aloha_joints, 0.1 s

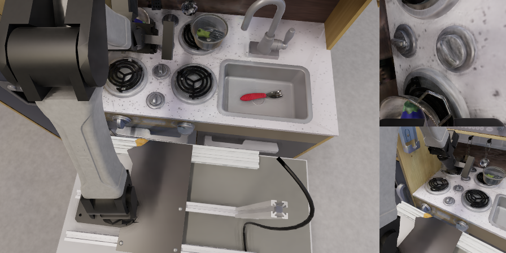R joints 6 118 60 8 4 95, 478 78 110, 63 -1 -77, -77 2 -63, 2. Camera -4 -143 703, 35 3 -94, 10 -100 0
[0.099, 2.068, 1.044, 0.136, 0.077, 1.663, 0.03]

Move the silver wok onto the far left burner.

[0.097, 2.064, 1.048, 0.136, 0.073, 1.664, 0.21]
